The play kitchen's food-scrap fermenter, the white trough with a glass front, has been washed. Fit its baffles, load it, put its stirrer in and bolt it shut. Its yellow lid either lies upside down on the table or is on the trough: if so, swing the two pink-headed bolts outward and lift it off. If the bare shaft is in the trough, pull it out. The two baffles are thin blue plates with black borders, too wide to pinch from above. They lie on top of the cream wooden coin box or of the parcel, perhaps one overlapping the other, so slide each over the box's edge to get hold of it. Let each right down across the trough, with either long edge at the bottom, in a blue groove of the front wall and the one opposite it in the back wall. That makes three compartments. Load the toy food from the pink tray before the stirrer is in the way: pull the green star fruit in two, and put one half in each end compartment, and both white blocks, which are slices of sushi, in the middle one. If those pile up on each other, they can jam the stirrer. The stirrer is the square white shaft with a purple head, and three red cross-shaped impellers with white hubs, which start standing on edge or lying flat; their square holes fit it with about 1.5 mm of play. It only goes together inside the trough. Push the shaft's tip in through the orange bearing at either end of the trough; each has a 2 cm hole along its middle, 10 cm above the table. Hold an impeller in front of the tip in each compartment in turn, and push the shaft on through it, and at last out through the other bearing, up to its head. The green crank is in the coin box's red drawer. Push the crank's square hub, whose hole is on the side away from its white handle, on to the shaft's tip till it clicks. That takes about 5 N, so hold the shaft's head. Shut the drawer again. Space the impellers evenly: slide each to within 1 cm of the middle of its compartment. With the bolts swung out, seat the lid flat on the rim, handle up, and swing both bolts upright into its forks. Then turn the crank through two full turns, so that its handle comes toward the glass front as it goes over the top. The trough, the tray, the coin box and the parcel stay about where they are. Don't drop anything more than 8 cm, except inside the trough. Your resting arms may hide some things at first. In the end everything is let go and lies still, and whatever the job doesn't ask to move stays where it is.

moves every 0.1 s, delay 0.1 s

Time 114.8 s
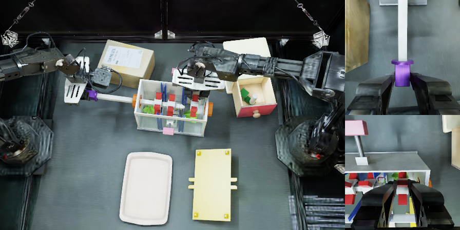C568 R515739359498600501401498514018 L430745363520598499513499599024

R498503497
R498502497
R499501497
R499500498
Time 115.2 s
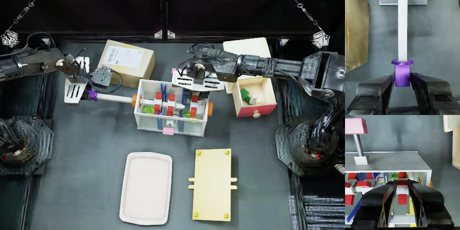C568 R515740359499600501401498513018 L430745363520598499513499599024

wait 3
L501500499
L502500499499499499490
L503499499
L504499499
L506499498
L507498499
L508497498
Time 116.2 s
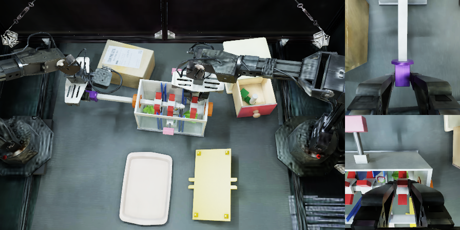C568 R515740358499600501401499513018 L430745362520598498512499599024

L509496498500500498490
L510495499
L511495499501500497490
L512495499501500497490
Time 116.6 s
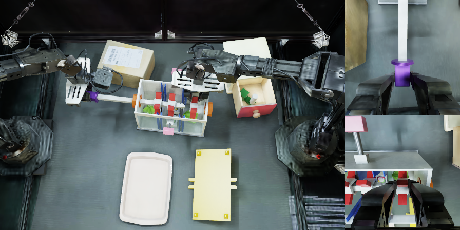C568 R515740358499600501401499513018 L430746362519598498511500599024

L512495499
L512495499
L513494500501501497490
L513494500
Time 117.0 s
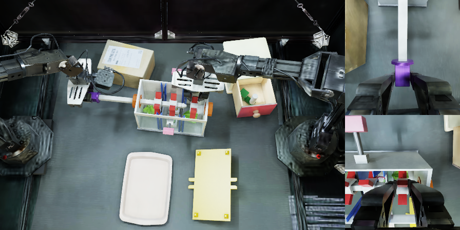C568 R515740358499600501401499513018 L431746362519598498510500599024

L513494500
L513494500
L513494499
L513494499
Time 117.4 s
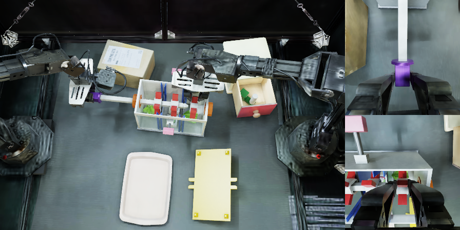C568 R515740358499600501401499513018 L433746361519598498511500599024

L513494499
L514494500501501497490
L513494500
L512494500
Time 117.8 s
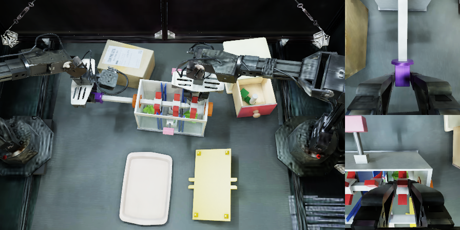C568 R515740358499600501401499513018 L434746361519598498510500599024

L512494500501501497490
L513494500501501497490
L513494500501501497490
L513494499
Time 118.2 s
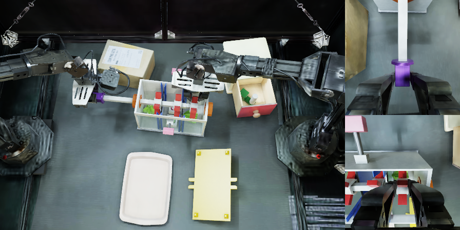C568 R515740358499600501401499513018 L435746361520598498511500599024

L513493499
L513493499
L513493499501501497490
L514493500501501497490
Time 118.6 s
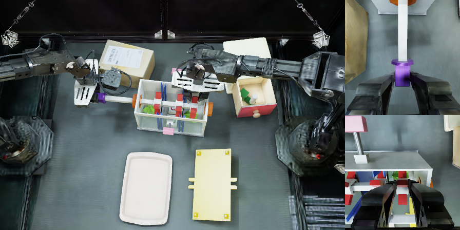C568 R515740358499600501401499513018 L436746361519598497510500599024

L514494499
L514494499
L500500500500500500490
hold
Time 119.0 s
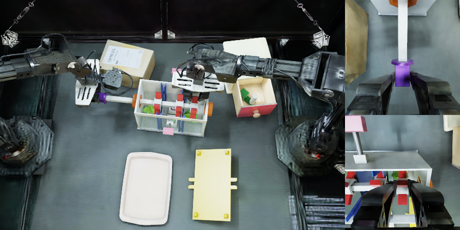C568 R515740358499600501401499513018 L437746361519598498511500599024

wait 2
R500500501499499499490 L498496500501501500490
R500497501 L494494500
L495494499
L497495499
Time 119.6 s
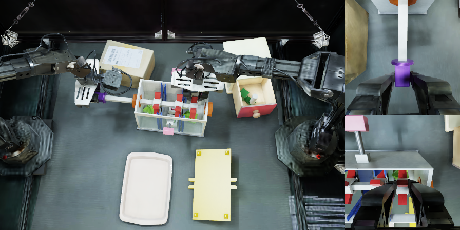C568 R515739358499600500401499512018 L436746361518598498511500599024

L499496499
L500496499
L500496499
L500496499
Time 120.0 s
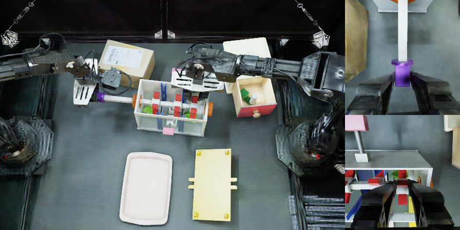C568 R515739358499600500401499512018 L435746361518598498511500599024

L501496499
L502496499
L502498499
L502499499
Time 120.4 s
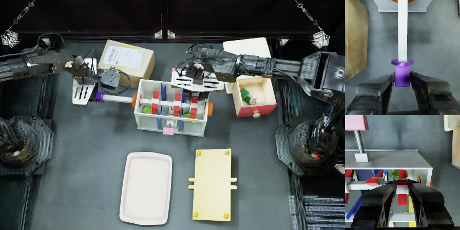C568 R515739358499600500401499512018 L435745361518598498511500599024

L502499499
L502499499
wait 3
L503499500
L504499499
L505498499501501499490
L506499499
L507498500
L507498499
L508498499500501499490
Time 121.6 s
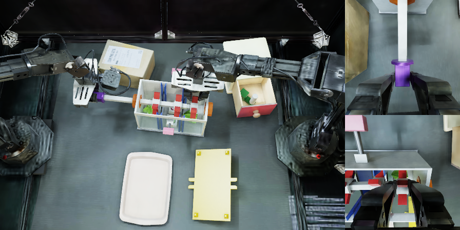C568 R515739358500600500401500512018 L436745361519598499511499599024

L508498499
L509498498
L510498498
L511498498
L512498498
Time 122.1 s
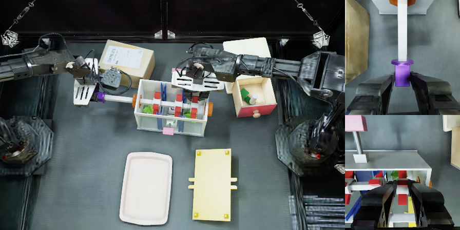C568 R515739358500600500401500512018 L436745361519598499511499599024

L512498498
L500500500500500500490
L500500500
hold
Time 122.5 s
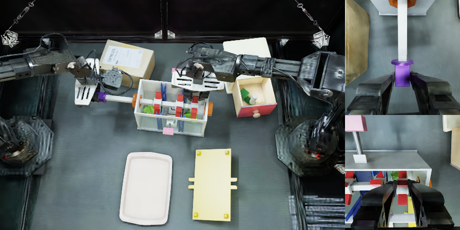C568 R515739358500600500401500512018 L437745361518598499511499599024

hold
L500501500500500499490
R499500499499500501490 L499502501500501498490
L499502501
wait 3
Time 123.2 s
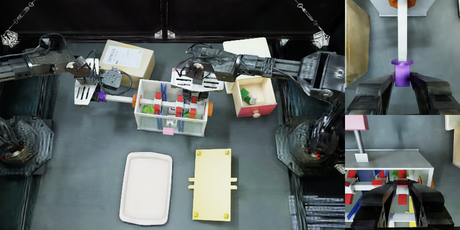C568 R515739358499600499401499512018 L437745361520598499512499599024

L500500500
L501501499
L503500499
L504500498
L505500498
L506500499
L507500499500500499490
L508500498
L510499498
L511499498
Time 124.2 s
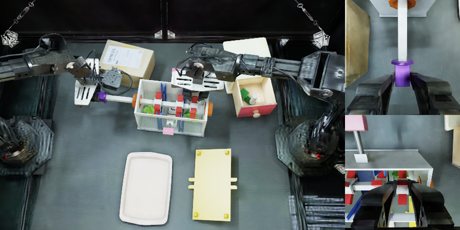C568 R515739358499600499401499512018 L437745361520598499512499599024

L511500498
L511500499
L511499499
L509499499
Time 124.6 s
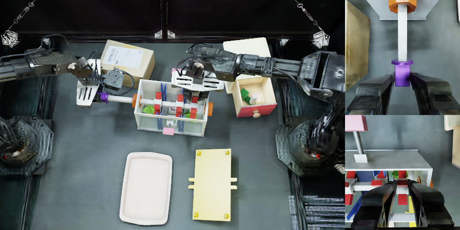C568 R515739358499600499401499512018 L439745361521598499512499599024

L510499499
L510499499
L510499499
L510499499
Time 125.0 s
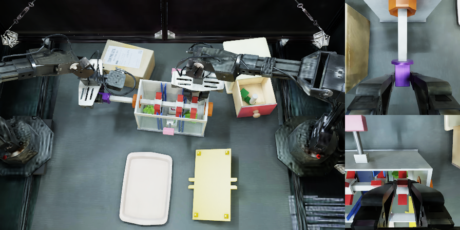C568 R515739358499600499401499512018 L440745361521598499512499599024

L510499499
L510499499
L509499499
L510500499
